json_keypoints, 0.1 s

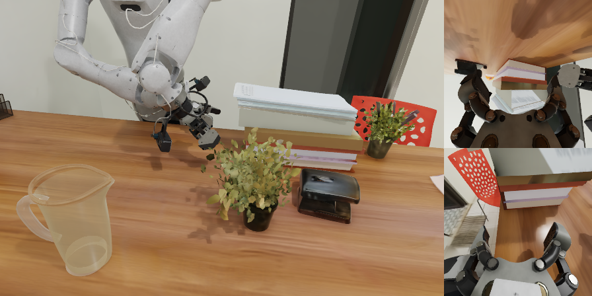R 165 317 67, 5 96 -27, 100 -5 0, 119. L 356 318 90, -26 53 -80, -85 -52 -6, 120. Camera 1110 466 498, -86 -12 -50, -16 99 4
{"right": {"points": [159.7, 201.5, 99.4, 95.6, 320.0, 66.2, 234.7, 313.6, 66.9]}, "left": {"points": [387.8, 254.3, 186.5, 296.6, 282.0, 85.6, 415.7, 354.6, 94.6]}}

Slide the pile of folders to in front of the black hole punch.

{"right": {"points": [161.6, 199.4, 101.4, 97.5, 318.2, 68.2, 237.8, 311.0, 68.9]}, "left": {"points": [391.4, 253.8, 188.6, 300.3, 281.2, 87.2, 419.8, 354.4, 96.9]}}
